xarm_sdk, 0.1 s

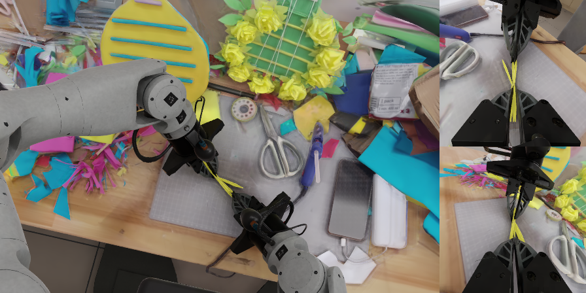R 287 1 25, 55 61 -57, 82 -52 23, 0. L 321 50 13, -31 -48 -82, -84 54 0, 6. Camera 103 -9 1058, 26 6 -96, 22 -98 0
right.set_servo_cartesian([287.1, 0.8, 24.7, 157.8, -52.1, 75.4])
right.set_gripper_position(0)
left.set_servo_cartesian([321.3, 50.4, 13.0, 179.7, -34.9, -122.8])
left.set_gripper_position(63)

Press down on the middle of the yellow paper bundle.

right.set_servo_cartesian([282.1, 3.2, 23.6, 158.3, -52.1, 75.3])
right.set_gripper_position(5)
left.set_servo_cartesian([321.3, 50.6, 13.1, 179.7, -34.9, -122.8])
left.set_gripper_position(0)
